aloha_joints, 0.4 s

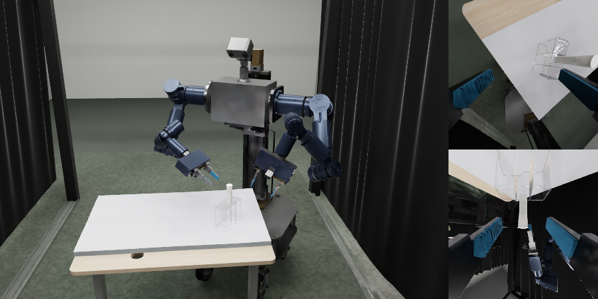R joints 136 -99 48 82 58 -69 -31, 484 34 191, 8 86 -51, -100 9 0, 61. L joints -123 -75 127 -127 -47 113 -68, 473 262 187, 17 -37 -92, 2 -93 37, 92. Torso joints 416. Base. Camera 1899 774 918, -85 -41 -34, -44 90 0
[-2.139, -1.315, 2.210, -2.210, -0.815, 1.977, -1.181, 1.00, 2.369, -1.720, 0.841, 1.434, 1.020, -1.200, -0.544, 0.66, 0.416, 0.000, 0.000, 0.000]

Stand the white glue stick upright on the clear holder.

[-2.139, -1.315, 2.210, -2.210, -0.815, 1.977, -1.181, 1.00, 2.389, -1.694, 0.867, 1.490, 1.037, -1.245, -0.513, 0.66, 0.416, 0.000, 0.000, 0.000]
